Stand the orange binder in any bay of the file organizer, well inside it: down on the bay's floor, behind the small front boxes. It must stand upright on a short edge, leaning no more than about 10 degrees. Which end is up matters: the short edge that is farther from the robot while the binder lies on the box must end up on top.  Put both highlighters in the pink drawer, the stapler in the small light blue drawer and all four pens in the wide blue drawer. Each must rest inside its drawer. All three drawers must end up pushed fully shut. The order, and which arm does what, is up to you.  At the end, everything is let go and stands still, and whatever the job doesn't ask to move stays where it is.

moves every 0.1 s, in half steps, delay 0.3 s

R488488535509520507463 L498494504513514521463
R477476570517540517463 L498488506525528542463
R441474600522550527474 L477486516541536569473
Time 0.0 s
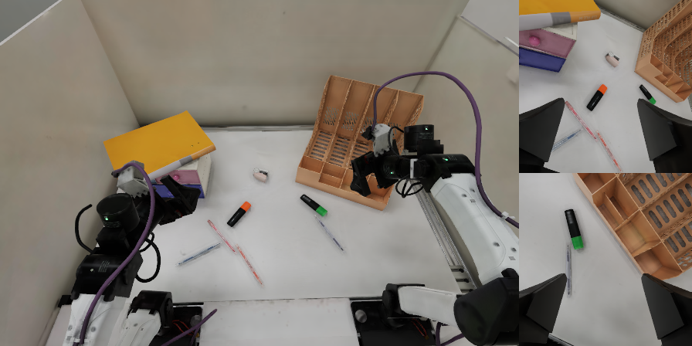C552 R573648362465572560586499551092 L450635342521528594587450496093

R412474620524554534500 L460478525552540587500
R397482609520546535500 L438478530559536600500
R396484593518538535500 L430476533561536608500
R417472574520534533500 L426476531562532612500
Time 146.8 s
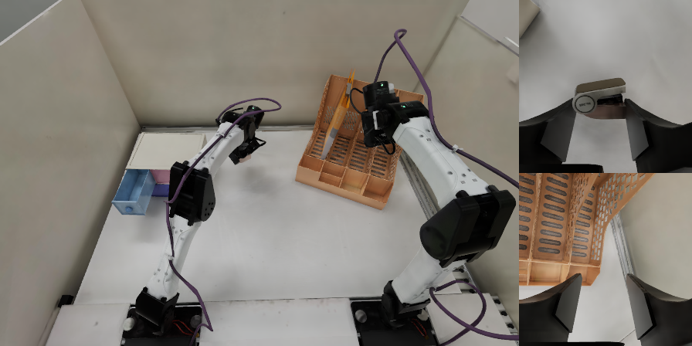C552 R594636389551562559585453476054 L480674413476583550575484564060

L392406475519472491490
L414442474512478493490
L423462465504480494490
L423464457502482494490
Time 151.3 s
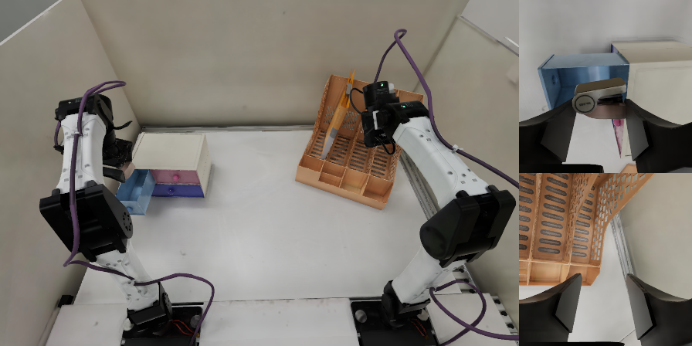C552 R594636389551562559585453476054 L396650368465593511504490599060

L502546502509498507490
L504542496504498506490
L505520492502498504490
L505502490502498504490
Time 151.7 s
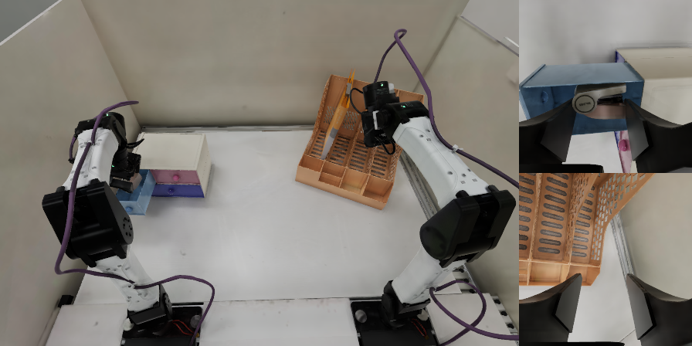C552 R594636389551562559585453476055 L397663368463592510504491599060

L504486494504498506490
L506486494504498506490
L506486494504498506490
L504488496504498504490
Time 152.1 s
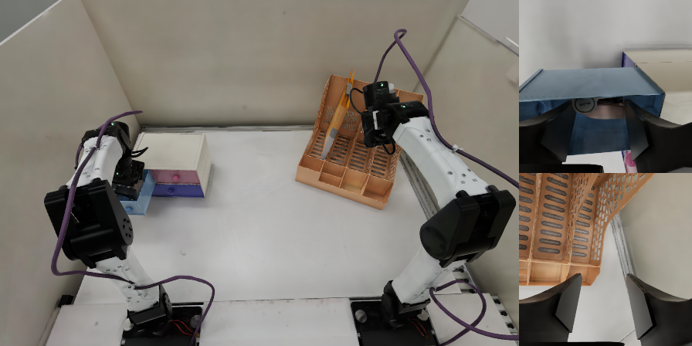C552 R594636389551562559585453476054 L397669366464593508504492600060

L504488496504498504490
L504488496502498504490
L504488498
L504492498
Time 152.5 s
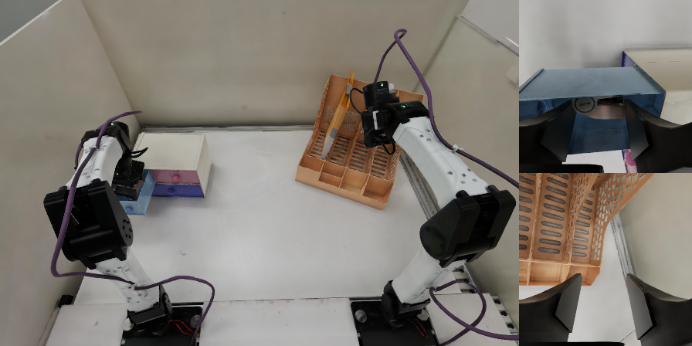C552 R594636389551562559585453476054 L397669366464593509504492600060

L502496498
hold
hold
hold
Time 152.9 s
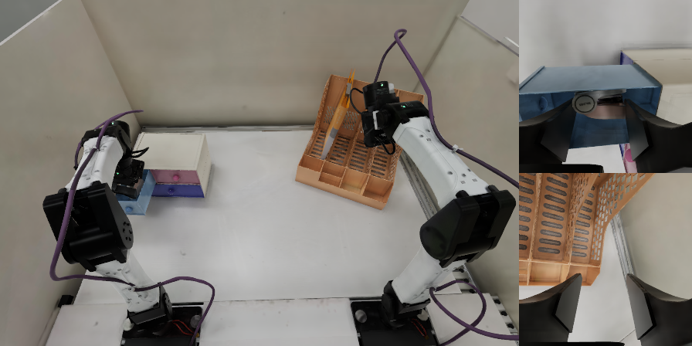C552 R594636389551562559585453476054 L398667366462592510504490599060

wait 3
L500500498500500500514
L500500500500500500509
L503500492496500500509
L505502484494500498500
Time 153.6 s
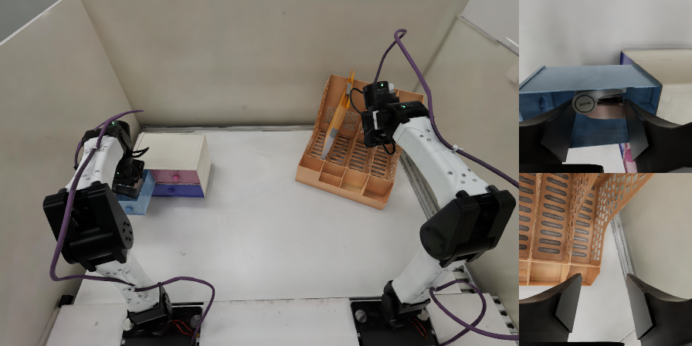C552 R594636389551562559585453476054 L398667366462592510503490599060

L510482469486500495500
L515460459481500493500
L514416477487506493500
L512386499498512494500
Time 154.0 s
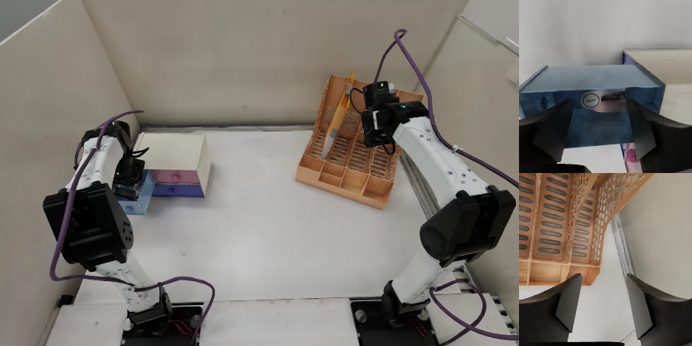C552 R594636389551562559585453476055 L398667365462592508503492600069

L527374518520542493500
L548386523534570492500
L568418503542594493500
L578418491556608500500
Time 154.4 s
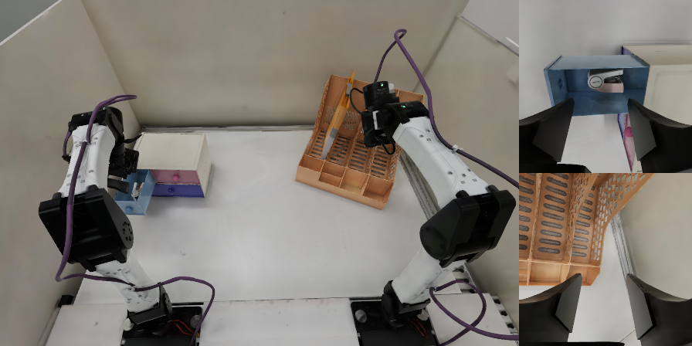C552 R594636389551562559585453476054 L398652364461592511505490599069

L573440481563612510500
L559454482565612518500
L539484489564606528500
L526504494563602536500
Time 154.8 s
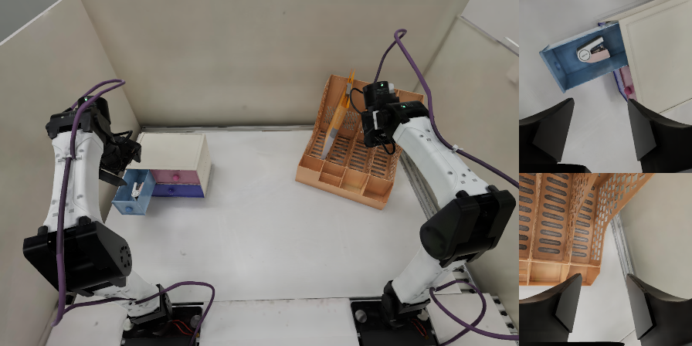C552 R594636389551562559585453476054 L408639360473588539540474588069

L512524497555586536500
L500526498551572537500
L495516510546562535500
L493510517542556533500
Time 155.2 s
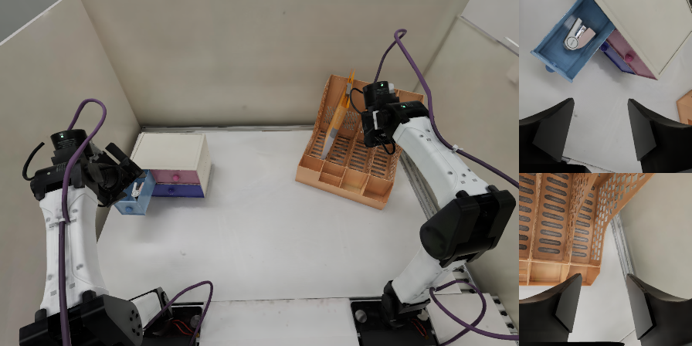C552 R594636389551562559585453476055 L414639350488574566573461556069

L489502521553564546500
L487504519562574560500
L472522500574576579500
L461530485579576595500
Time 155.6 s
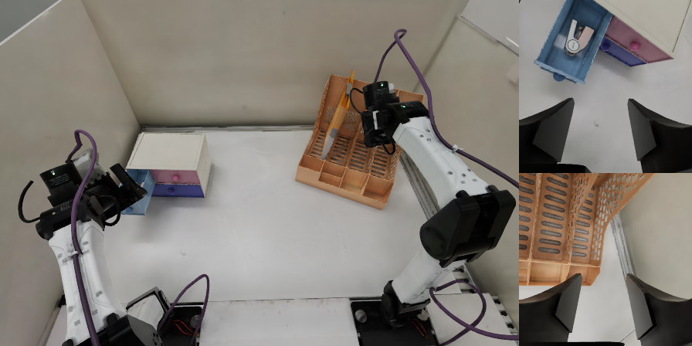C552 R594636389551562559585453476054 L413645346496562578588465532069

L440550468568550590500
L429556459558528580500
L452540495539512547500
L476522532523504518500
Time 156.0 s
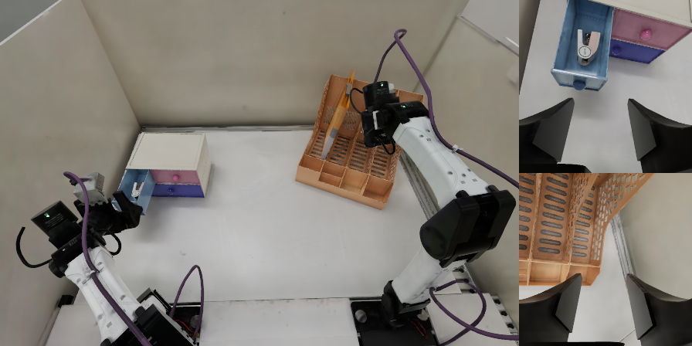C552 R594636389551562559585453476054 L407656340500542591599486506069

L507500546515514507500
L520506531506516498500
L513508509504510496500
L510506503504508498500
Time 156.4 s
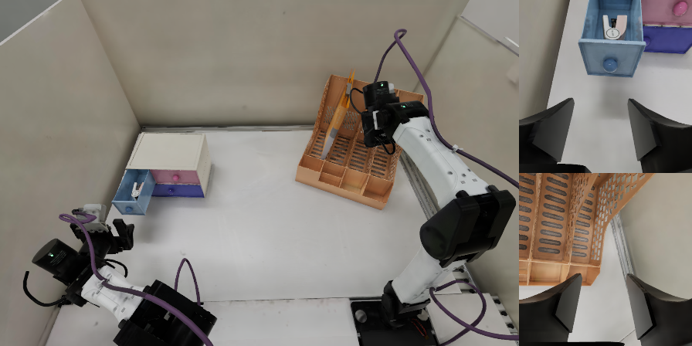C552 R594636389551562559585453476054 L400666337495529596600504505069

L510506503504508498500
L510506503504508498500
L510506503504508498500
L510506503504508498500
L508502503504508498500
L506498504504506500500
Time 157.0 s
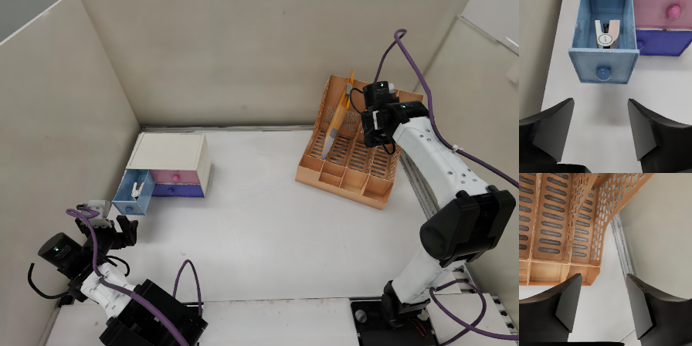C552 R594636389551562559585453476054 L401667339497529596600502502069

L504494504504506502500
L502496502
L502496500
hold
